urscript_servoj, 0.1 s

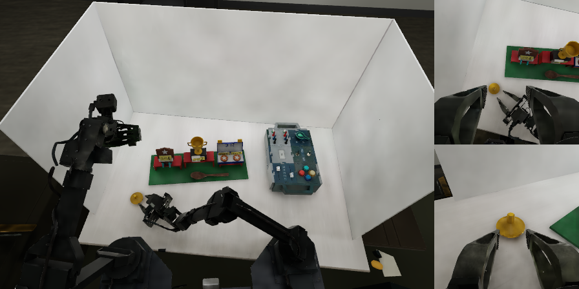R joints 70 55 5 22 -46 -13, 257 286 40, 56 78 -27, 81 -58 -1, 37. L joints -11 -28 10 7 81 -16, 297 262 434, 45 5 -89, 9 -100 -1, 50. Camera -167 -8 1059, 57 -4 -82, -6 -100 1
servoj([1.2162, 0.9535, 0.0893, 0.3916, -0.8005, -0.2184]) # right
rq_move(113) # right
servoj([-0.1888, -0.4816, 0.1686, 0.1308, 1.4190, -0.2810]) # left
rq_move(61) # left

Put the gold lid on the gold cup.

servoj([1.2180, 0.9565, 0.0765, 0.3989, -0.7954, -0.2238]) # right
rq_move(109) # right
rq_move(62) # left
